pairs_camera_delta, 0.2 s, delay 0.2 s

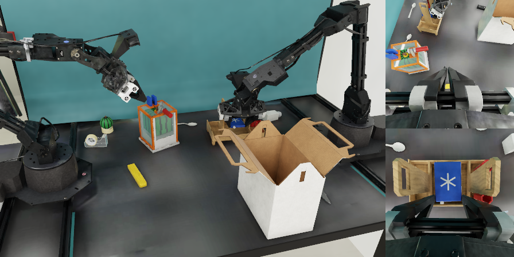R 154 -18 1160, -8 52 85, 99 -6 13, 53. L -133 -83 903, 65 48 59, 39 46 -80, 0. Camera 627, 0 -87 -49

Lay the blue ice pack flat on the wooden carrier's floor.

R: position x=+1 y=+5 z=+1 rotation rx=+0.3 ry=+0.7 rz=-0.2 grip=-17 | L: position x=+0 y=+0 z=+0 rotation rx=-0.1 ry=+0.0 rz=+0.0
